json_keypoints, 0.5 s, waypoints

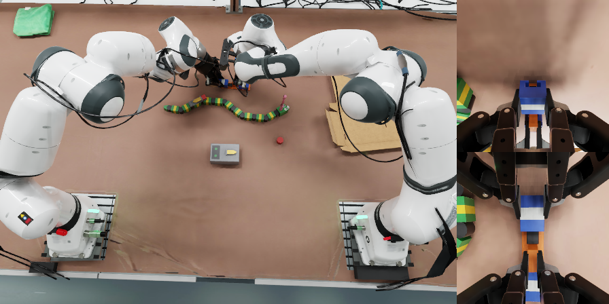R 564 -25 37, 2 21 -98, 99 -11 0, 12. L 570 38 23, -6 -49 -87, 99 -11 -1, 29. Camera -142 -15 1094, 35 1 -94, 2 -100 -1
{"right": {"points": [562.2, -50.2, 154.3, 548.5, -23.5, 37.0, 580.3, -26.9, 36.9]}, "left": {"points": [577.1, 96.4, 127.2, 594.4, 35.0, 22.7, 546.1, 40.1, 23.0]}}

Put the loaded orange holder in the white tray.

{"right": {"points": [564.7, -53.2, 154.6, 556.9, -27.3, 37.2, 576.9, -29.6, 37.1]}, "left": {"points": [574.2, 78.9, 121.0, 576.8, 9.8, 22.4, 556.7, 11.8, 22.5]}}
